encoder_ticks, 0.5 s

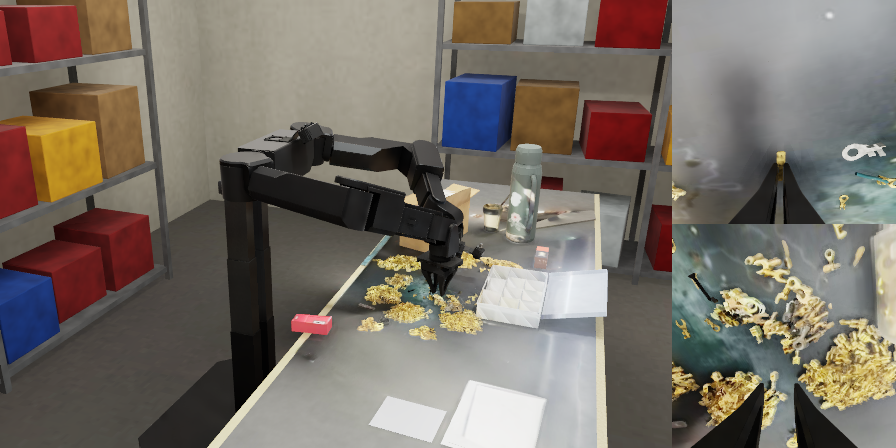R joints -92 24 112 -78 -89 17 68, 610 -101 58, 1 0 -100, 95 -32 1, 23. L joints 80 -24 -100 88 100 52 -66, 590 107 12, 0 0 -100, -19 -98 0, 4. Torso joints 100. Base. Camera 913 -1607 792, -34 88 -34, 93 36 0
1005,2316,3325,1164,1034,2246,2820,23,2954,1775,906,3050,3190,2644,1302,4,100,0,0,2048

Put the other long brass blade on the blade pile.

1005,2316,3325,1142,1041,2245,2819,24,2997,1724,904,3090,3205,2663,1262,3,100,0,0,2045
